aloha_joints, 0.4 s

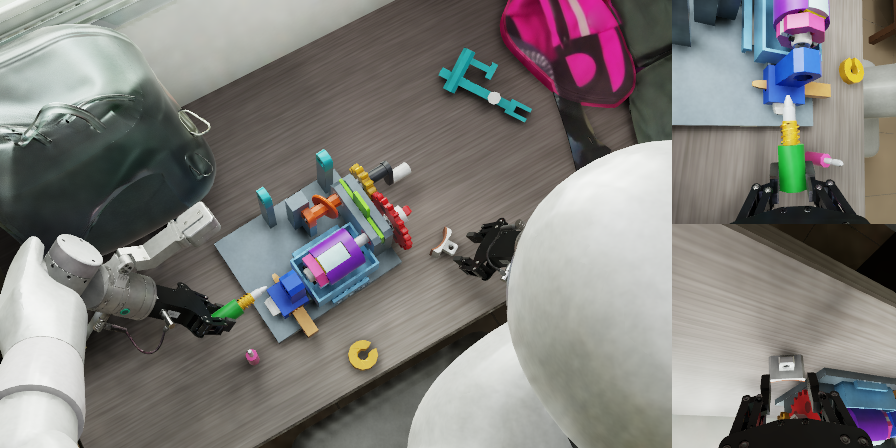R joints 51 60 -117 -120 -102 -6 43, 254 -153 57, 45 24 -86, -48 88 0, 35. L joints -68 42 113 -58 -50 6 -66, 350 207 74, -32 -53 -79, -90 -8 42, 24. Camera 52 198 1220, 27 -16 -95, -51 -86 0
[-1.179, 0.727, 1.977, -1.018, -0.873, 0.102, -1.147, 0.34, 0.888, 1.055, -2.050, -2.103, -1.782, -0.103, 0.744, 0.49]

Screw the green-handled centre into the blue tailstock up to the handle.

[-1.166, 0.680, 1.982, -0.969, -0.886, 0.109, -1.210, 0.00, 0.888, 1.055, -2.050, -2.103, -1.782, -0.103, 0.744, 0.50]
